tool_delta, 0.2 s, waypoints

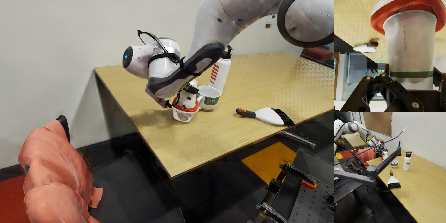R 157 387 791, 73 47 50, -57 0 82, 69. Camera 541, 8 55 83, 99 -14 0

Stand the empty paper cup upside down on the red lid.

R500500500500500500502
